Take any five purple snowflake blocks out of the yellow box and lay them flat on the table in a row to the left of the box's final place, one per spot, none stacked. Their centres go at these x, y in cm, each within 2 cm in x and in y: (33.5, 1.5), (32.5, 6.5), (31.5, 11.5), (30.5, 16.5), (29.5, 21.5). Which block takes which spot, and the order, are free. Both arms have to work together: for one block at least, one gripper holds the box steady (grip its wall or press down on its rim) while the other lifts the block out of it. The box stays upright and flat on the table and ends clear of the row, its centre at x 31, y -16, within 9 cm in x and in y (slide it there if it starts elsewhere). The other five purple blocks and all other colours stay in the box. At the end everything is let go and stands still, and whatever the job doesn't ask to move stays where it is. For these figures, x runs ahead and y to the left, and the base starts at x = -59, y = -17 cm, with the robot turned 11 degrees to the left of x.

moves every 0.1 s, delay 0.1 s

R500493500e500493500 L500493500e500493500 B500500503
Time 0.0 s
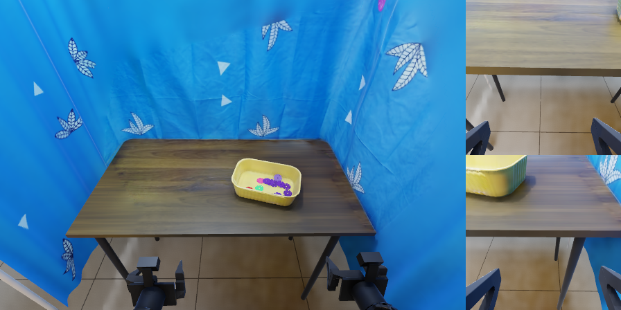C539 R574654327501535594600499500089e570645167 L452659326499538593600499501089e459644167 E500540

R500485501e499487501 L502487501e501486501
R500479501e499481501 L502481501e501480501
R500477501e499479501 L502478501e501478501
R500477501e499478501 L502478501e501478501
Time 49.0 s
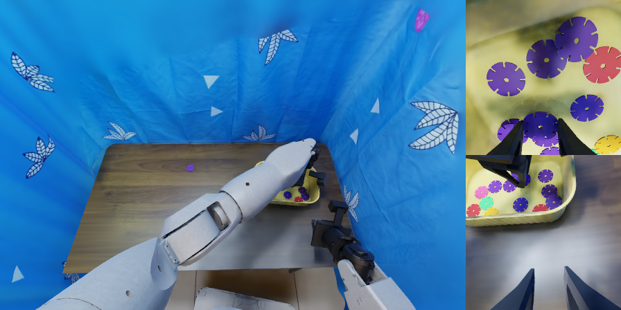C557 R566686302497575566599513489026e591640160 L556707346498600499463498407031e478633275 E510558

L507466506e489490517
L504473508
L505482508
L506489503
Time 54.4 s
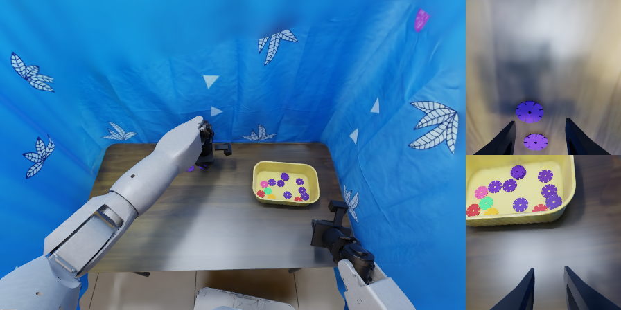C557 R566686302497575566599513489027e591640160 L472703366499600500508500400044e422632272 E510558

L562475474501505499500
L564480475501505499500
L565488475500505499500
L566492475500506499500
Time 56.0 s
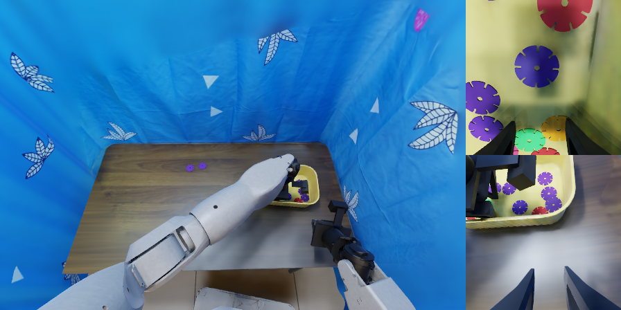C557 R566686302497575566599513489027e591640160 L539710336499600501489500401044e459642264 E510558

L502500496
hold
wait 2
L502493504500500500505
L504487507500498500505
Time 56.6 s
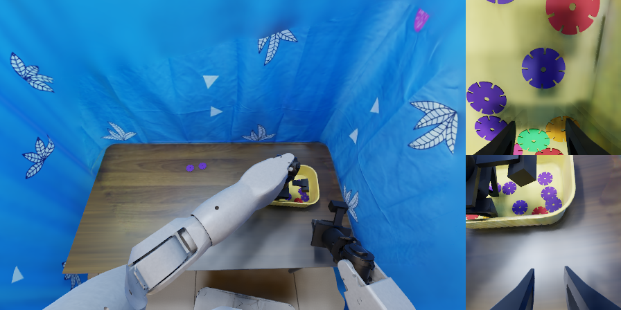C557 R566686302497575566599513489027e591640160 L540709336500600501489501401044e461642263 E510558

L511489518500489500500
L519491530501480500500e541492505
L520496526501483500500e545493500
L519501514500489499500
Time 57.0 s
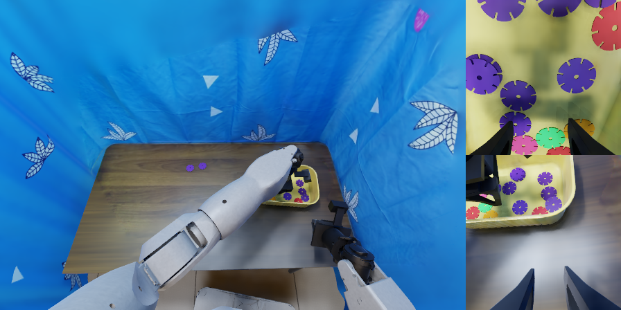C557 R566686302497575566599513489027e591640160 L542707341499600500503500400048e467641265 E510558

L513507501499496499500
L505509499
L498507500e508500494
L497503500e506500495
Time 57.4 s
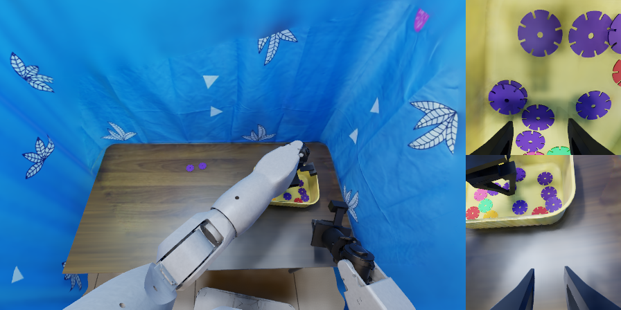C557 R566686302497575566599513489027e591640160 L548707346500600501512501401048e477639265 E510558

L500500498
L503500496
L502500498
hold
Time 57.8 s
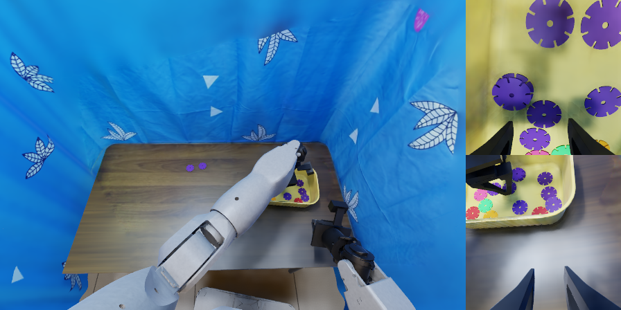C557 R566686302497575566599513489027e591640160 L546708347500600501513501401048e478640264 E510558

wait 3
L499500498
L499501496500500501500
L499505497
L499509498e510500492
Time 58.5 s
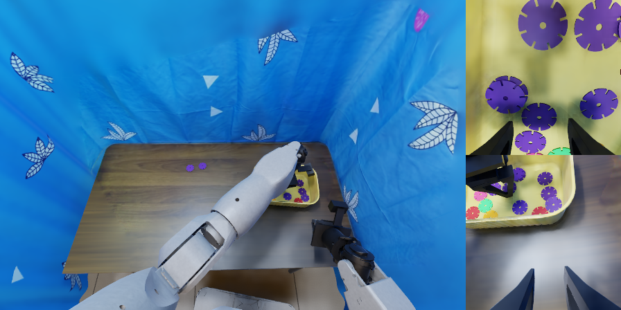C557 R566686302497575566599513489027e591640160 L547709346500600501513501401048e478640264 E510558

L500508500e512500492
L503509497
L503504497
L500502498
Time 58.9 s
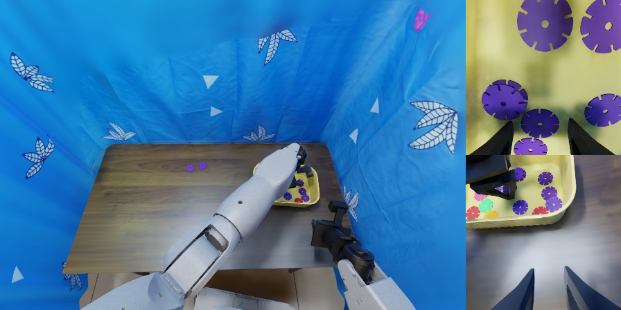C557 R566686302497575566599513489027e591640160 L547711346499600502513502401048e481640261 E510558

L498502498
L498503498
L498503498
L498503498
L498502498
L499502498
L499502498500500500477
L499502498500500500477
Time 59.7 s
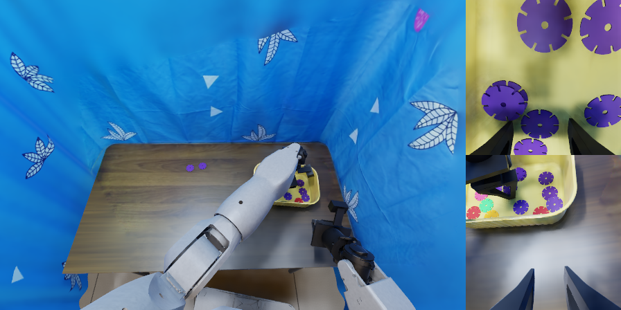C557 R566686302497575566599513489027e591640160 L547711346500600501513501401043e481640261 E510558

L498502500500500501487
L498502499500500501495
L498502499500500501495
L498502499500500500495
L499496499500500500505
L498491499
L498478500
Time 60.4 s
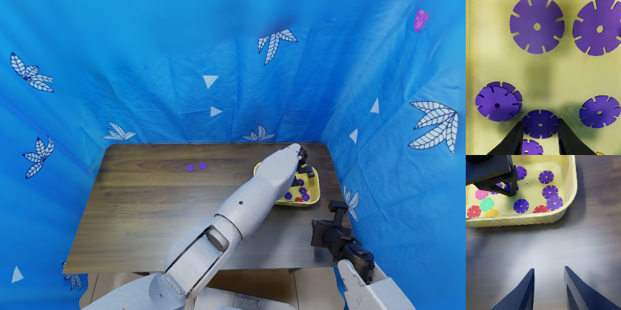C557 R566686302497575566599513489027e591640160 L547711345500600501513501401031e481640261 E510558

L498466502
L499460507e495499503
L499461509e498498503
L502471506
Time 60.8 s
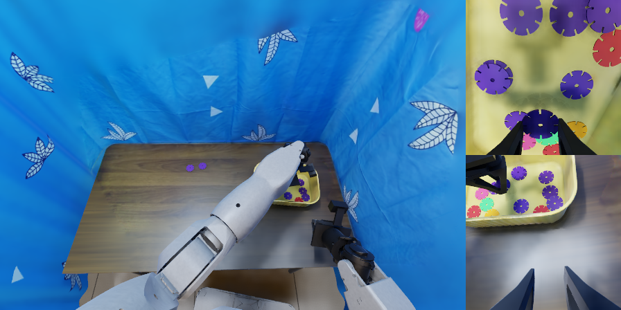C557 R566686302497575566599513489027e591640160 L546702343498600500513500401031e477641261 E510558

L503479504
L501488503
L498493505e503499499
L498495505e504499499
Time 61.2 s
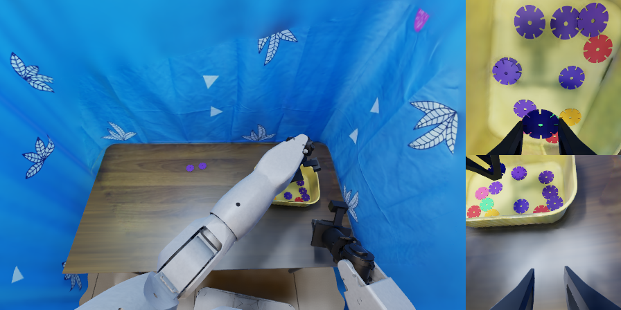C557 R566686302497575566599513489027e591640160 L548696344500600500512500401031e477641262 E510558

L501495503
L502495501
L502496501
L501497501
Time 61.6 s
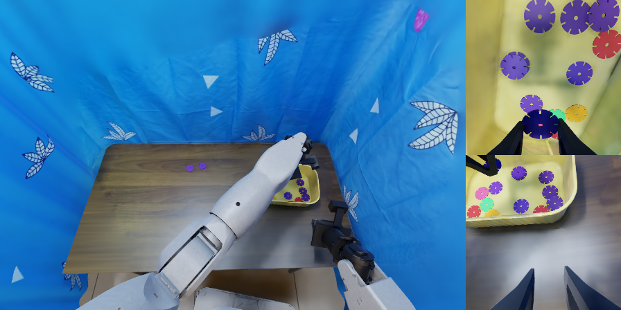C557 R566686302497575566599513489027e591640160 L546695345499600501513501401031e477641262 E510558

L501497501
L501497501
L500497501
L500498501
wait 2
L490498504
L479498507
L463498512
L448500517500500501500e476504499
L438501520500501502500e472504498
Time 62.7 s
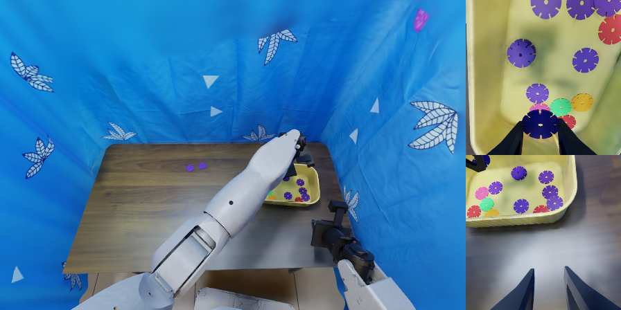C557 R566686302497575566599513489027e591640160 L539693348500600501512501401031e473641262 E510558

L439501518
L441501518500502501500
L440502519
L440508519
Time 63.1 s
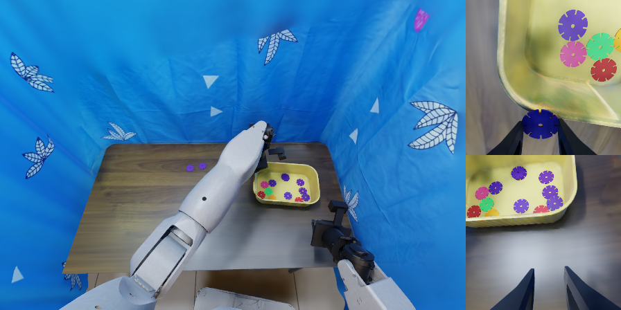C557 R566686302497575566599513489027e591640160 L516694356499600501509501400031e462642263 E510558

L439514520500500501500
L442520517
L443525515
L450524513499501501500
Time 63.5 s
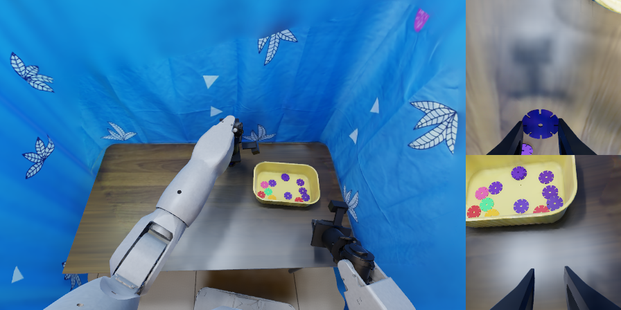C557 R566686302497575566599513489027e591640160 L495698365500600502508502400031e452642264 E510558

L457521511e479494507
L474519507e485495506
L484519504
L495512504
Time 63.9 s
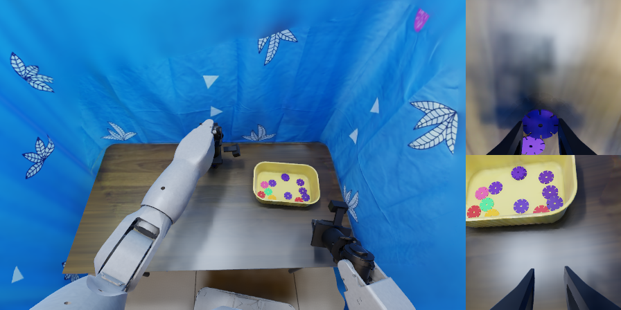C557 R566686302497575566599513489027e591640160 L479709368499600500509500400031e446641266 E510558

L502507501
L503502501
L501499501
L500497502
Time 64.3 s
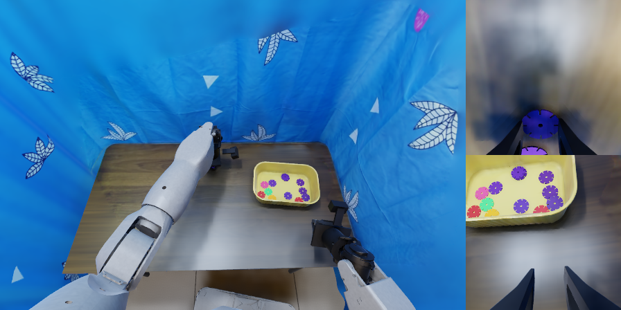C557 R566686302497575566599513489027e591640160 L479712368498600500508500400031e446641266 E510558

L500498501
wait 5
L500499501500500500519
L500499501500500500519
L500498500501500500512
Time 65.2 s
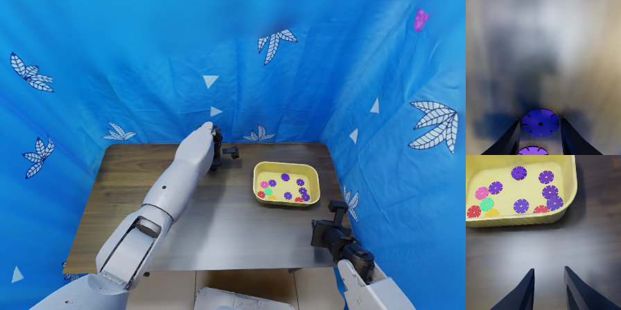C557 R566686302497575566599513489027e591640160 L479712368499600500508500400036e446641266 E510558

hold
hold
hold
hold
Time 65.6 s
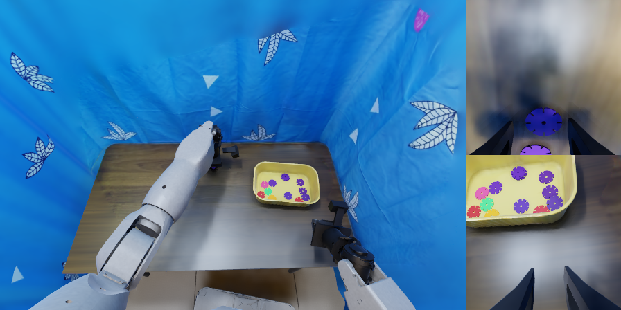C557 R566686302497575566599513489027e591640160 L479711369499600501508501400048e446640267 E510558

L500492500
L500485500
L513476496500505500500
L524471492500510500500
L540470487500515500500
